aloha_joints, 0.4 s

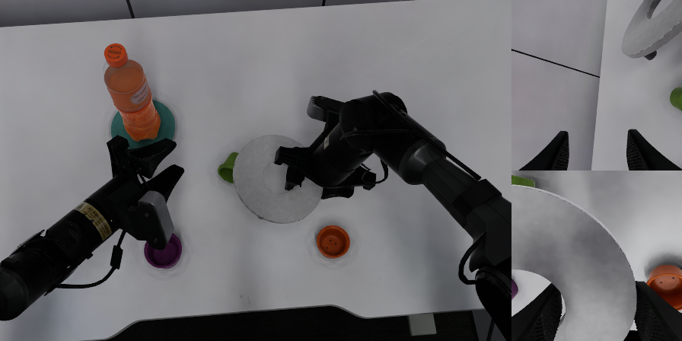R joints 25 108 -77 16 59 31, 328 -101 121, 0 28 -96, -25 -93 -27, 48. L joints -17 91 -33 40 -43 44, 357 96 188, 68 -67 -30, -48 -9 -87, 39. Camera 31 2 947, 37 -3 -93, -8 -100 0
[-0.300, 1.582, -0.577, 0.692, -0.752, 0.776, 0.40, 0.436, 1.882, -1.343, 0.276, 1.027, 0.549, 0.49]

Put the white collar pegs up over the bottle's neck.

[-0.347, 1.533, -0.505, 0.965, -0.883, 1.199, 0.36, 0.449, 1.841, -1.353, 0.308, 1.051, 0.483, 0.35]
